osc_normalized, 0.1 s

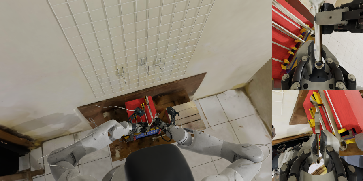R 404 -63 236, 58 56 -60, -20 -62 -76, 6. L 361 -25 226, 18 -80 -57, -58 -55 60, 14. Camera 54 43 1481, 41 1 -91, 0 -100 -1

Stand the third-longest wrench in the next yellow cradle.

[0.006, -0.003, 0.000, 0.000, 0.000, 0.000, 1.00, -0.006, 0.000, 0.001, 0.000, 0.000, 0.000, 0.60]
